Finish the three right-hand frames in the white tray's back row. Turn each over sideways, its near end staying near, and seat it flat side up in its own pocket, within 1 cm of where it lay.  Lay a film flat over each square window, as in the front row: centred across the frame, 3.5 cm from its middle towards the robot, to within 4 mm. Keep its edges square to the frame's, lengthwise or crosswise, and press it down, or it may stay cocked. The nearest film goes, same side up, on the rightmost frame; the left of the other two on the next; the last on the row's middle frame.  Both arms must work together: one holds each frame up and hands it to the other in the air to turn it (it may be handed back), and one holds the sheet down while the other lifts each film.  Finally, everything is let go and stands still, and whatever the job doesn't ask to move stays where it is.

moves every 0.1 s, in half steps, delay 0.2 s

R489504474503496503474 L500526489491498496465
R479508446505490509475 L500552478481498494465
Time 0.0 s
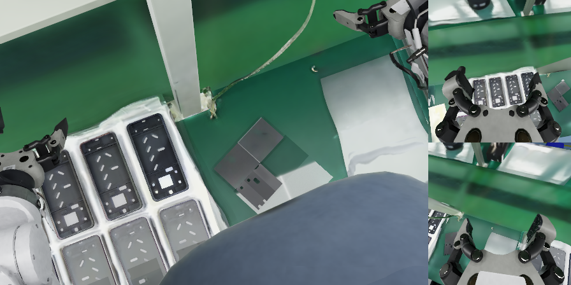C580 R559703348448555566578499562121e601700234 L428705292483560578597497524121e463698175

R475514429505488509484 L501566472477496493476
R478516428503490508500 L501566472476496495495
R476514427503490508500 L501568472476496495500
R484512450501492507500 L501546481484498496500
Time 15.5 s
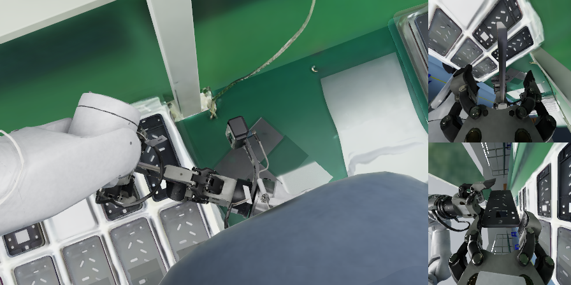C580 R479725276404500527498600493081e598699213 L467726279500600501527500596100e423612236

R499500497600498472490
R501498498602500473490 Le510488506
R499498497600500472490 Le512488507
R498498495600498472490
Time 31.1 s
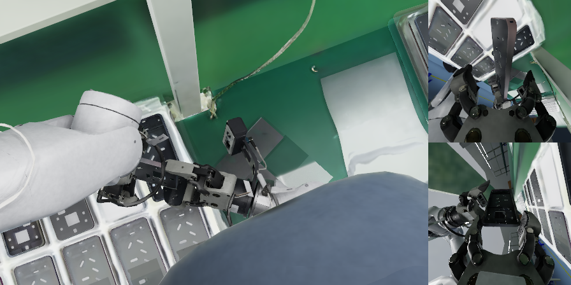C580 R479725276403500526489591461081e590698205 L467726279500600499526501596100e427608238

R501498503397502529490
R501500503397502529490
R501498503441502517490e468490478 Le504494502
R500498504441504517490
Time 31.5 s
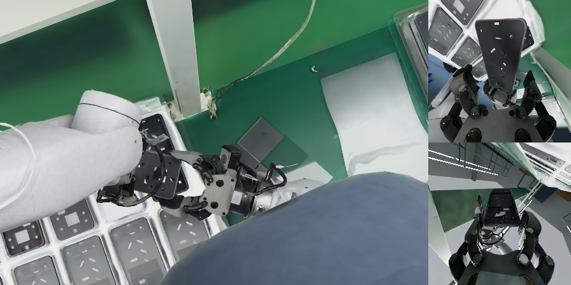C580 R479725275403500526476536410081e582697199 L467726279500600499526501596100e427607239

R503500499456502512490
R501496503484504507490e493496495
Re509502504
hold
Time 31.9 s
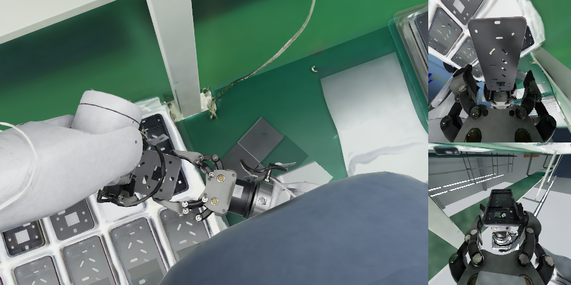C580 R479725275404499527473500404081e575694195 L467726279500600499526501596100e428607239

hold
hold
hold
hold
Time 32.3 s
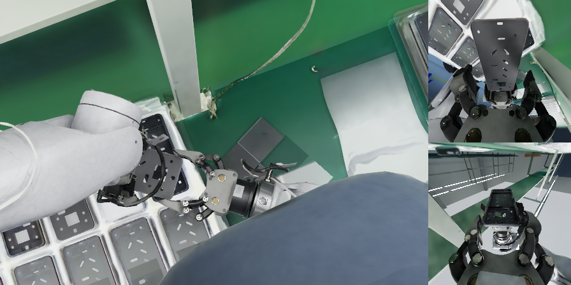C580 R479725276404499528472499404081e576695195 L467726279500600499526501596100e428607239

L500504500500500500492
L500510500500500500492
Re520506510 L500508500500500500460
Re520506510 L499504502500500500460
L499502502502500501460
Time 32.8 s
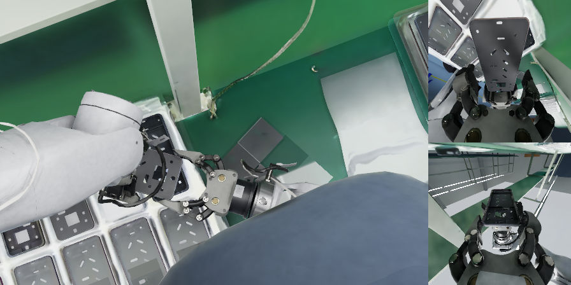C580 R479725276404499528472499404081e576695196 L467727279500600499526501596087e428607239

L499500502502500501460
L497500501500502500460
L497500501500502500460
R498498499500500500516
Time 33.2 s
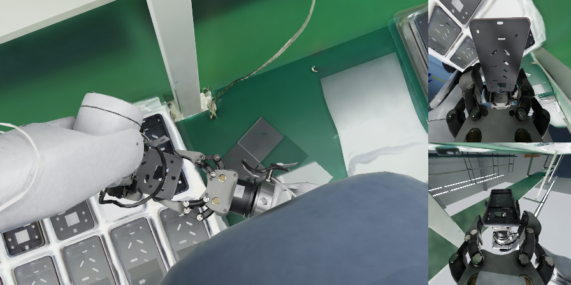C580 R479726275404500527473500404081e578695196 L468727279500600500526500596072e428607239

R498498499502498501516
R500498500502498501514
hold
hold
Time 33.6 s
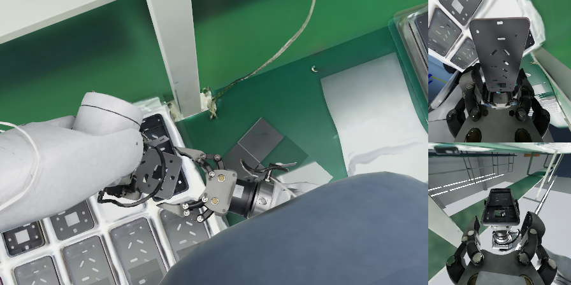C580 R479725275404499527473500404094e578695197 L467727279500600500527500596072e428607239

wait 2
R529502493
R559502483
R566504482
R566502482 L496508500500508500490
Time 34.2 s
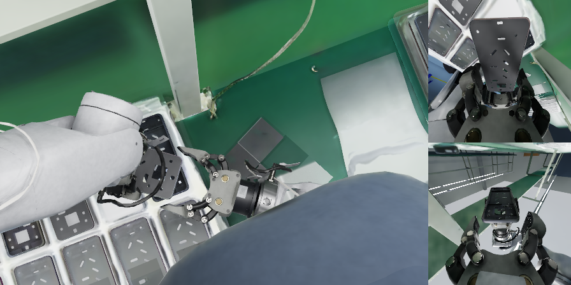C580 R480725275404498526473500404095e580695197 L467727279500600500527500596072e428608239

R569500481e568484487 L491514501500516500490
R556502484e565486494 L489514500500512500490
R526504489 L483520499502520501490
R504498495 L477530499501532503490
